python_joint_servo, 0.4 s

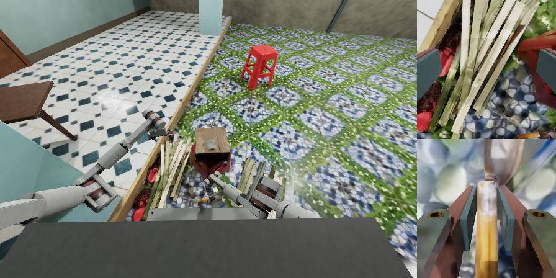R joints 135 -116 -145 3 26 49 102, 421 -41 74, 4 -9 -100, -91 -42 0, 18. L joints -117 -84 133 -90 -7 95 -57, 673 265 444, 31 7 -95, 25 -97 1, 78. Torso joints 215. Base. Camera 117 0 1159, 61 -2 -79, -2 -100 2
right.servo_j([2.350, -2.018, -2.539, 0.050, 0.457, 0.849, 1.777])
right.gripper.move(0.018)
left.servo_j([-2.041, -1.467, 2.321, -1.563, -0.130, 1.659, -0.988])
left.gripper.move(0.078)
torso.move(0.215)
base.move(0.000, 0.000, 0.000)

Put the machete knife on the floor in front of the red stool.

right.servo_j([2.357, -2.018, -2.523, 0.037, 0.444, 0.867, 1.780])
right.gripper.move(0.000)
left.servo_j([-2.064, -1.467, 2.315, -1.598, -0.145, 1.712, -0.987])
torso.move(0.193)
